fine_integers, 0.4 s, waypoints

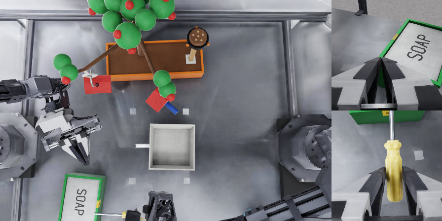R -169 51 181, 7 57 -82, 99 -12 -1, 18. L -39 195 128, -89 -37 -27, -38 92 -1, 0. Camera -6 -5 883, 14 -2 -99, 0 -100 2
-16853,5060,18062,-19983,-17617,-6254,1786,-3887,19511,12808,3554,-18184,2773,0

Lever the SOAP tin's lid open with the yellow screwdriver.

-17599,4519,8417,-21480,-18983,-3959,320,-3876,19521,12804,3543,-18176,2770,0
